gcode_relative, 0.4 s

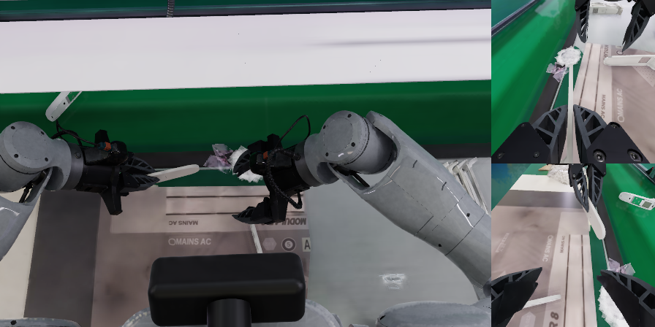R 333 -17 84, 0 71 -71, 100 0 0, 78. L 369 139 81, 16 -69 -71, -98 -22 -1, 5. Camera -50 -13 1072, 41 -1 -91, -3 -100 0

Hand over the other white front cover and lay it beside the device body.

T1 G91 G1 X35.3 Y-18.2 Z-9.2 A-4.0 B0.3 C-2.2 S78.8
T2 G91 G1 X87.6 Y67.2 Z-9.3 A0.0 B0.1 C21.7 S0.0
